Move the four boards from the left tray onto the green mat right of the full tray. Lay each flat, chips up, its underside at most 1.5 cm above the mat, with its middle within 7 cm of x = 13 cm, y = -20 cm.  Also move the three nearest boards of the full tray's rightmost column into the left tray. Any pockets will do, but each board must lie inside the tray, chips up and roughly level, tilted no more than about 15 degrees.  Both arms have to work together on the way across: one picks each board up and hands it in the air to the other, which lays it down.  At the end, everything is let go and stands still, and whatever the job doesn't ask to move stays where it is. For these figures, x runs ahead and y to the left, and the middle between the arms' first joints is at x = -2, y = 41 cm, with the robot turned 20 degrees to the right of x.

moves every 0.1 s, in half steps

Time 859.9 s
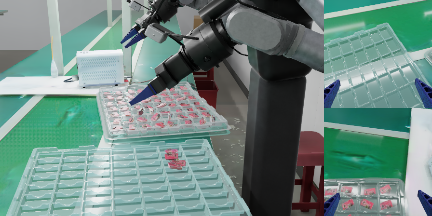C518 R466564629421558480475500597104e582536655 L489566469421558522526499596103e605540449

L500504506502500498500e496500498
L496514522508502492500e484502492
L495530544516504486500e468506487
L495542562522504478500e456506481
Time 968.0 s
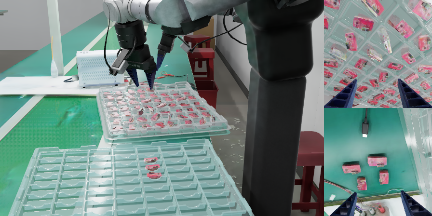C518 R499598675477597504485500401059e585528661 L489591573516597520421500561057e513518503

done
